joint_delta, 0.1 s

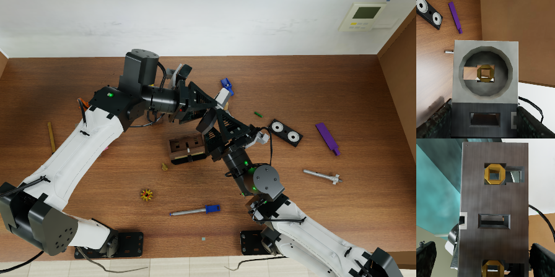R joints 40 48 18 47 11 103, 259 -64 331, 84 48 27, 9 37 -92, 76. L joints -27 89 83 -33 54 -52, 297 -50 332, 5 -93 -36, -7 -36 93, 50. Camera -46 -36 878, 43 -2 -90, -2 -100 2

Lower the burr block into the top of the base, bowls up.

R500500500500500500501 L500496500503502500459
